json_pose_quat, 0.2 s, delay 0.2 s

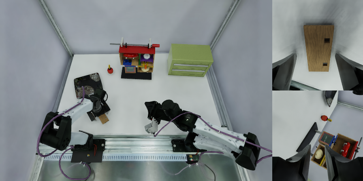R 182 -50 185, 36 78 -50, 16 48 86, 31. L 192 254 18, 21 16 -96, 58 -81 -1, 81. Camera -174 2 951, 51 1 -86, 1 -100 -1
{"right": {"position": [0.182, -0.050, 0.185], "rotation": [0.122, 0.161, 0.852, 0.483], "gripper": 0.031}, "left": {"position": [0.192, 0.254, 0.018], "rotation": [0.043, -0.944, -0.301, -0.126], "gripper": 0.081}}

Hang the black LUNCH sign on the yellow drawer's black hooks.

{"right": {"rotation": [0.122, 0.160, 0.852, 0.482], "gripper": 0.030}, "left": {"position": [0.195, 0.253, 0.014], "rotation": [0.043, -0.944, -0.301, -0.124], "gripper": 0.041}}
